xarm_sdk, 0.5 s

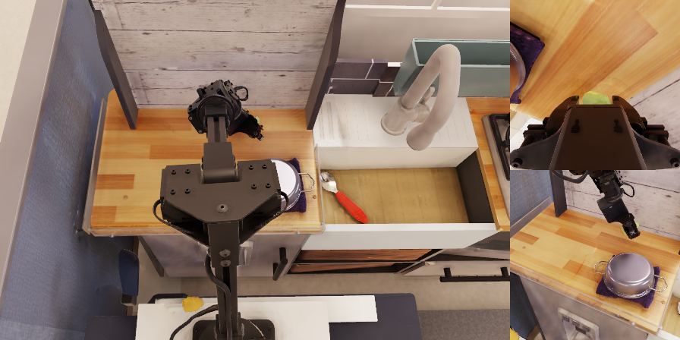R 380 -28 181, 25 -32 -91, 77 63 -1, 30. Camera 0 -3 838, 40 -5 -91, -2 -100 5
arm.set_servo_cartesian([379.9, -27.8, 181.3, -179.5, 24.1, 129.5])
arm.set_gripper_position(514)

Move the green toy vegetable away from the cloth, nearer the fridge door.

arm.set_servo_cartesian([352.2, 39.0, 179.6, -178.9, 24.0, 131.1])
arm.set_gripper_position(0)
